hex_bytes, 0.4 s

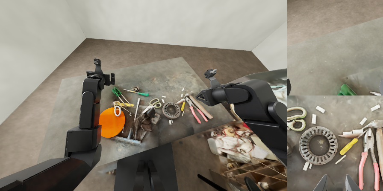R 281 353 196, -15 91 39, 94 0 34, 20. L -250 386 376, -10 50 86, 99 16 2, 99. Base. Camera 604, 0 87 50, 100 0 0

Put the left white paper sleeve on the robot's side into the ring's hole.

800800800800800800CCC80080080080080080001D90781D80E
